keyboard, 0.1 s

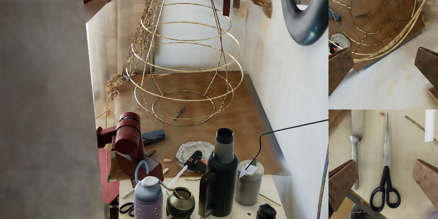R -60 1044 1093, 11 98 14, 77 0 -64, 65. L 232 680 1605, -2 100 -1, 52 2 86, 74. Camera 1084, 0 57 82, 100 0 0

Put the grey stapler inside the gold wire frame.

R> d2 r1 w7 i1 e1
